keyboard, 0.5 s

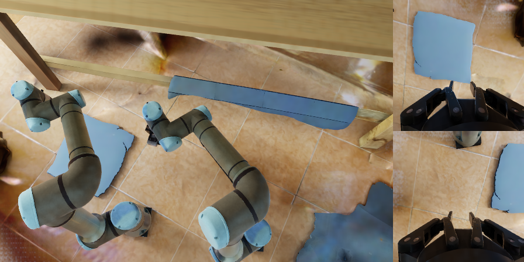R -158 1270 507, 1 100 5, -96 0 28, 49. L -639 1240 612, 4 99 15, -97 1 24, 48. Camera 1471, 0 92 39, 100 0 0

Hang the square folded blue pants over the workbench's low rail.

R> a130 f41 s17 x1 L> a48 f44 s28 x1
